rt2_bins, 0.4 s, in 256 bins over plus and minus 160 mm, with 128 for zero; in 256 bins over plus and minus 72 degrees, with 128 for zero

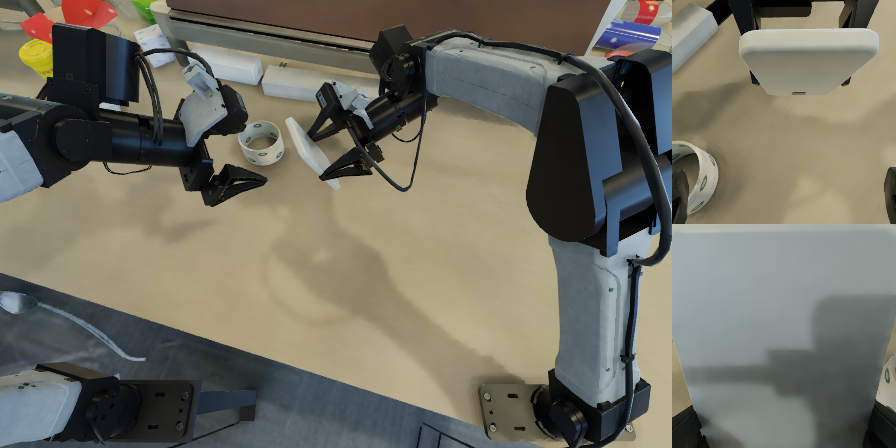R 367 23 131, -31 86 -40, 93 36 7, 74. L 335 125 181, 36 -69 -63, -92 -39 -10, 97. Camera 31 -13 562, 44 2 -90, 0 -100 -2

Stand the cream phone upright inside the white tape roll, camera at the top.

0 128 128 129 128 128 128 169 124 127 131 126 127 127 0
